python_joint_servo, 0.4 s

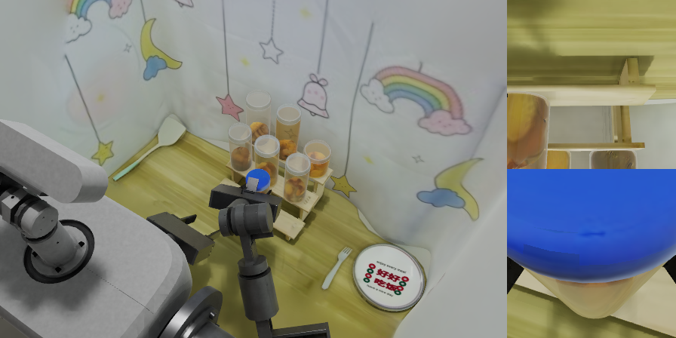R joints 124 -103 -125 -100 -7 93 21, 473 -17 161, 68 19 -71, 27 -96 0, 64. L joints 72 96 142 112 24 -96 -42, 339 74 84, 71 -3 -70, 4 100 0, 79. Camera -69 -349 1176, 49 31 -82, 52 -85 -1
right.servo_j([2.171, -1.793, -2.181, -1.751, -0.121, 1.629, 0.368])
right.gripper.move(0.064)
left.servo_j([1.258, 1.672, 2.476, 1.948, 0.417, -1.676, -0.739])
left.gripper.move(0.079)

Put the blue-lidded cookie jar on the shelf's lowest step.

right.servo_j([2.183, -1.781, -2.196, -1.748, -0.100, 1.640, 0.386])
right.gripper.move(0.053)
